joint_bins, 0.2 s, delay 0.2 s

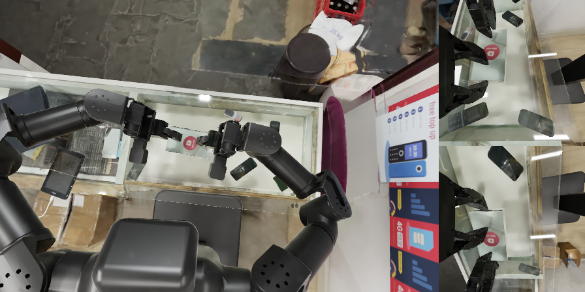R joints -42 -41 55 -110 33 -30 80, 359 -53 73, 3 29 -96, 10 95 30, 46. L joints -89 47 -107 -103 -24 -35 -50, 374 86 69, -3 -29 -96, 9 95 -29, 46. Camera 215 -100 1006, 15 0 -99, 10 -100 1

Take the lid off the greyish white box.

135 124 128 115 132 136 129 120 129 136 127 113 125 135 126 119
